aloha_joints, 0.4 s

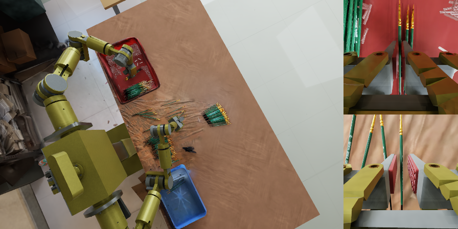R joints -55 114 -157 64 9 -90 -120, 511 -2 19, 30 6 -95, 17 -98 -1, 15. L joints -122 -42 143 -113 -64 98 119, 341 454 36, -20 -3 -98, -15 99 0, 4. Camera 426 -26 1287, 4 7 -100, 89 -46 0
[-2.125, -0.729, 2.500, -1.970, -1.111, 1.715, 2.072, 0.04, -0.952, 1.994, -2.744, 1.121, 0.154, -1.568, -2.093, 0.18]

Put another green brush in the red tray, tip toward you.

[-2.120, -0.731, 2.504, -1.968, -1.103, 1.709, 2.081, 0.22, -0.954, 1.992, -2.745, 1.121, 0.151, -1.563, -2.095, 0.00]
